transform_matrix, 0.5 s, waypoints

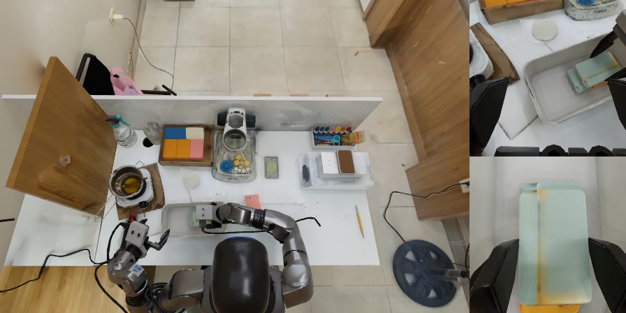R 207 129 42, -4 62 -78, 100 5 -1, 54. L 158 271 185, 72 -34 -60, -37 -92 8, 82. Camera 67 27 1037, 37 -1 -93, 1 -100 1
right matrix: -0.037 0.999 -0.038 0.207 0.782 0.053 0.621 0.129 0.622 -0.006 -0.783 0.042; gripper: 0.054
left matrix: 0.582 -0.373 0.723 0.158 -0.166 -0.925 -0.343 0.271 0.796 0.080 -0.600 0.185; gripper: 0.082

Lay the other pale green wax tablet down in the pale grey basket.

right matrix: -0.040 0.998 -0.041 0.207 0.768 0.057 0.638 0.132 0.639 -0.006 -0.769 0.047; gripper: 0.044
left matrix: 0.582 -0.372 0.723 0.158 -0.166 -0.925 -0.342 0.272 0.796 0.079 -0.600 0.185
